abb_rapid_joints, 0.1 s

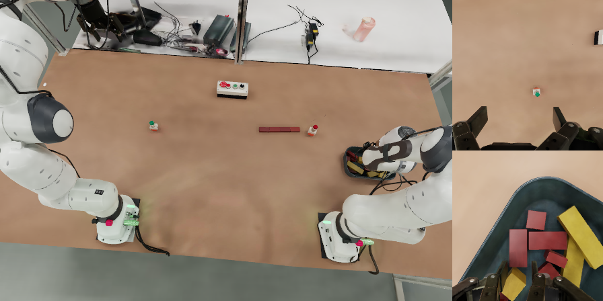R joints -18 6 -13 -161 -26 174 56, 354 -706 37, 8 -14 -99, -86 -51 0, 36. L joints -1 6 -1 -80 -3 86 1, 584 515 483, 0 -8 -100, -3 -100 8, 88. Camera -141 14 1178, 39 1 -92, 8 -100 2
T_ROB_R: MoveAbsJ [-17.7,5.9,-12.6,-161.3,-26.2,174.1,56.5], vmax, fine, tool0;
T_ROB_R: g_MoveTo 36.4;
T_ROB_L: MoveAbsJ [-1.1,6.3,-0.5,-80.1,-3.1,85.8,1.4], vmax, fine, tool0;
T_ROB_L: g_MoveTo 87.8;

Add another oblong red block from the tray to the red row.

T_ROB_R: MoveAbsJ [-16.2,11.3,-13.8,-158.4,-27.7,176.6,59.4], vmax, fine, tool0;
T_ROB_R: g_MoveTo 36.6;
